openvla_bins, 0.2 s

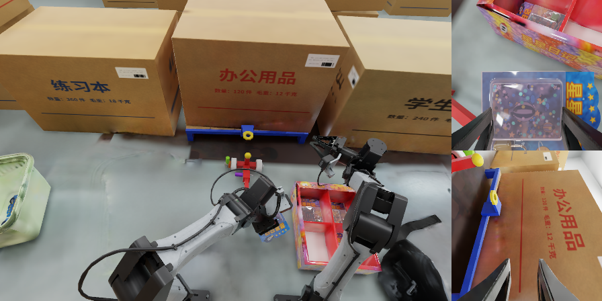R 331 -32 836, -81 -46 36, 3 -64 -76, 30. L 139 210 743, 50 29 82, 37 78 -51, 67. Camera 863, 1 -62 -79

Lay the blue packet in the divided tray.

146 134 123 127 134 137 79 147 133 124 129 137 138 73
